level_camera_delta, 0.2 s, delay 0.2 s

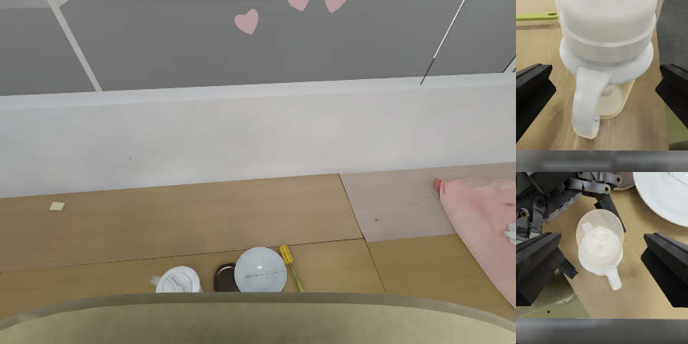R 73 890 134, -51 81 28, 48 0 88, 65. L 56 976 137, 79 58 20, 24 0 -97, 78. Base. Camera 1032, 0 75 66, 100 0 0

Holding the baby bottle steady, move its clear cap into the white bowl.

R497504501500500500501 L504504501500500500500
